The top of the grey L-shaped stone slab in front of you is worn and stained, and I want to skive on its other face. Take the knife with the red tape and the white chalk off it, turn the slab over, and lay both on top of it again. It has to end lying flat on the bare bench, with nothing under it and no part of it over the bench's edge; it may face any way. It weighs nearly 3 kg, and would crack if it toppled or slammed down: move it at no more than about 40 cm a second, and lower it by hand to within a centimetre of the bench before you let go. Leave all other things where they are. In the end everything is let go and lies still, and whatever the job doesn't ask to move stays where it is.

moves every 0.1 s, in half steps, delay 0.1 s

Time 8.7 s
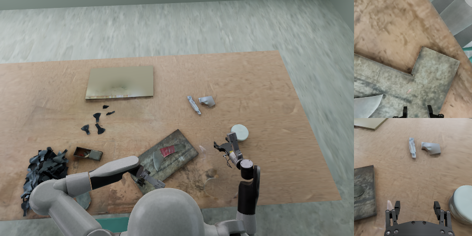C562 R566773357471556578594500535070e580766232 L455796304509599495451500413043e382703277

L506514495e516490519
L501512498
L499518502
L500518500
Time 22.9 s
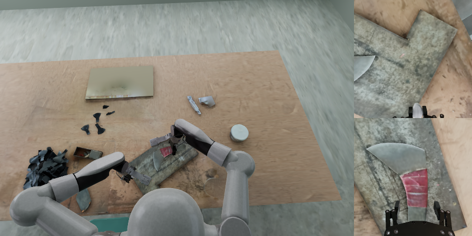C562 R491795352480598495475500597070e565715307 L433795309507600497460500408021e375691268

R491518498504494491500 L484500491500492500490
R494516498 L483502490500490500490
R497518500 L478502486500488500490
R500522500 L476502485500488500490
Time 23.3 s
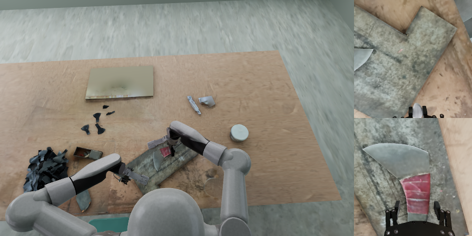C562 R489798351485599496472500596070e560713308 L430795307507600498467500406021e373691264

R500522497 L475502487500488500490
R500516497e493492502 L475502487500488500490e485514467
R500510497e493488502 L475502487500488500490e485516467
R502504504 L479508485500486500490
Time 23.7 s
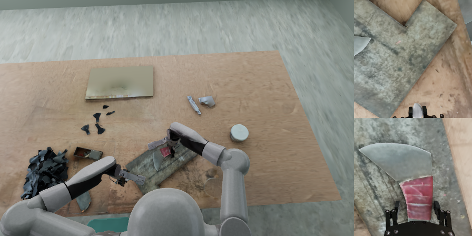C562 R489802351485599495472500596070e559714308 L425795305507600498475500403021e370693257

R499506502 L479510485500484500490
R498504499500500500460 L482516487500488500490
R500504497500500500460 L484522488499492502490
R501504496498500499460 L488526489
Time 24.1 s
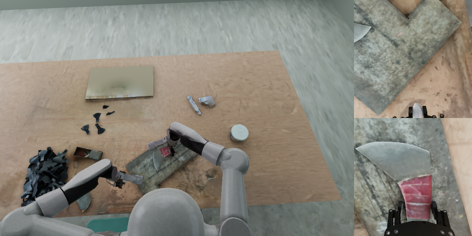C562 R489802352485599496472499596058e559713308 L421797303507600500484501401021e368694253

R501504496498500499460e496490502 L490528493
R501504496498500499460e496488502 L495518494
R502504497500498500460 L498518496
R502504497 L500522497
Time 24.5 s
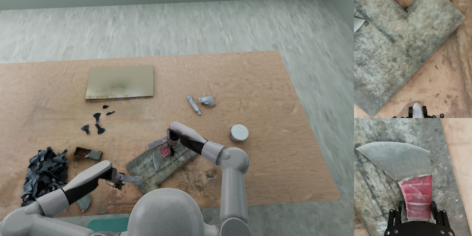C562 R489802352485599496472500596057e558712308 L419801302507600499486500401021e368696253

R501504496 L499520494e500514500
R501504496 L501518496e500514500
R501504496 L500518497
R502504497 L498514499
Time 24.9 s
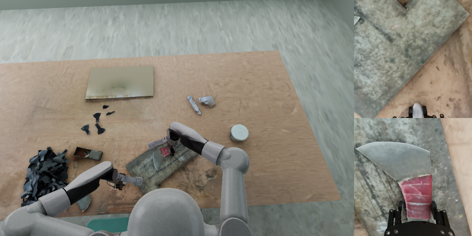C562 R489802352485599496472499596057e559712308 L419804301506600499486500401021e368698254

R502504497e496490502 L501506498498502499523
R501504496e496490502 L503502500498502499523
R502504497 L501502498500500500518
R502504497
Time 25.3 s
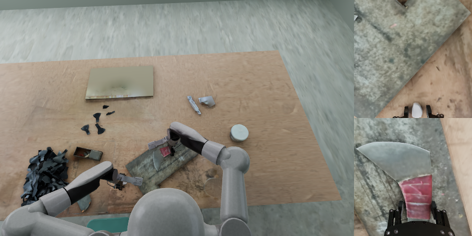C562 R489802352484599496472499596057e559711308 L419805301507600499485500401040e369698254

R502504497
R502504497
R502504497
R502504497
R502504497
R502492497 L500494500
R502480497 L500486500
R500476500 L500484503
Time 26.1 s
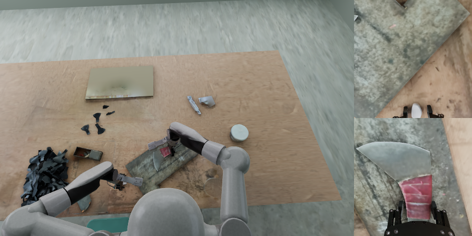C562 R489802351485599495472500596057e559710308 L419805301507600498485500401041e368698254

R497466508 L499484504
R495462506 L499482504
R494464508 L499484504
R495476506 L500492503
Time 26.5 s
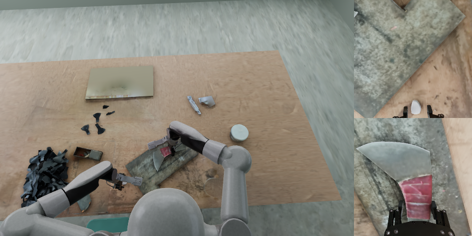C562 R490798350486599495472501596057e560708309 L419802301507600498485499401041e368697253

R496486505
R496490505
R495490506
R495490506
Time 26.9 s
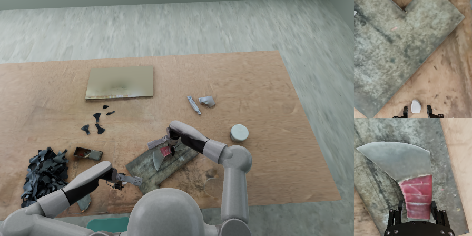C562 R490796350486599495472501596057e560707309 L419802301507600499485500401041e368697252

R496492505
R498496503
hold
hold
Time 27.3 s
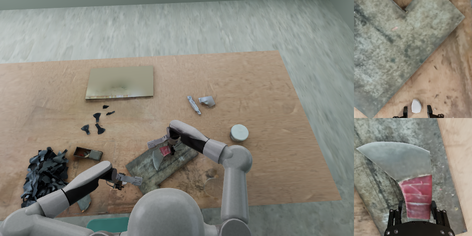C562 R489796351485599496472500596057e561707309 L419801301507600499485500401041e368697252

hold
R529498494500516500490
R559500487500532500490
R547502490498522499490
R543502485497520500490
R555500479499530502490
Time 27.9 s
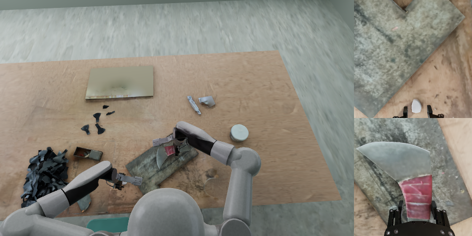C562 R497795350484599498488500599057e570707307 L419801301507600499485500401041e368697252

R547504487500522500490
R545504486498522499490
R555502479498530499490
R545504486498522499490
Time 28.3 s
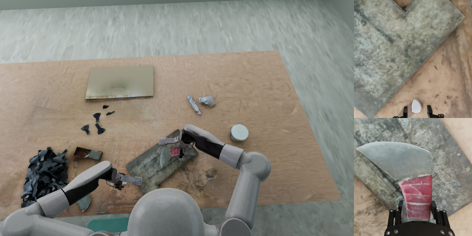C562 R508795347485599502507499600057e580709303 L419801301507600499485500401041e368697252

R543504485499522502490
R554502480499530502490
R546506484498522499490
R543504482498522499490
